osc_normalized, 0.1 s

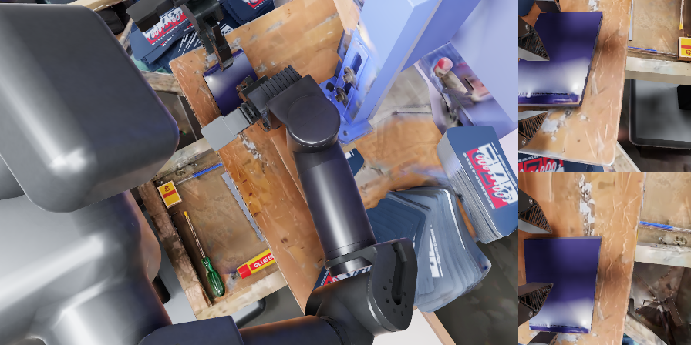R 317 123 54, 4 34 -94, -7 94 34, 58. L 312 262 55, 2 -34 -94, -5 94 -34, 59. Camera 135 -197 957, 13 21 -97, 85 -52 0

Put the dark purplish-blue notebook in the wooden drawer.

[0.004, 0.005, -0.040, 0.000, 0.000, 0.000, -0.13, 0.003, -0.009, -0.043, 0.000, 0.000, 0.000, -0.13]
